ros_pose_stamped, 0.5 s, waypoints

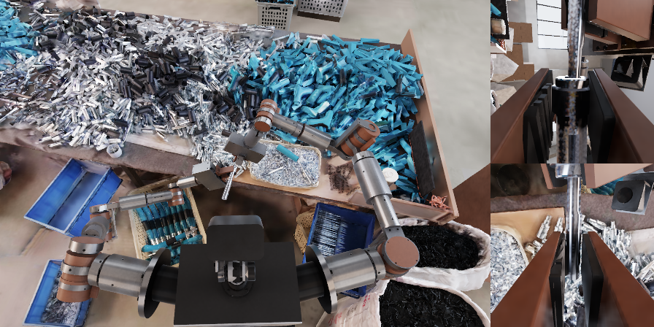R 461 2 227, 13 31 -94, 24 91 34, 8. L 415 25 209, 1 -91 41, 9 41 91, 17. Camera -149 -18 1222, 51 -1 -86, -2 -100 0
right_pose: {position: {x: 0.4607, y: 0.0024, z: 0.2273}, orientation: {x: 0.132, y: 0.976, z: 0.167, w: 0.042}}
right_gripper: {position: 0.0085}
left_pose: {position: {x: 0.4152, y: 0.0248, z: 0.2090}, orientation: {x: 0.543, y: 0.029, z: -0.037, w: 0.839}}
left_gripper: {position: 0.0173}

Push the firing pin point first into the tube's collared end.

right_pose: {position: {x: 0.4604, y: 0.0027, z: 0.2273}, orientation: {x: 0.127, y: 0.977, z: 0.167, w: 0.043}}
right_gripper: {position: 0.0235}
left_pose: {position: {x: 0.4152, y: 0.0248, z: 0.2090}, orientation: {x: 0.543, y: 0.034, z: -0.037, w: 0.838}}
left_gripper: {position: 0.0000}
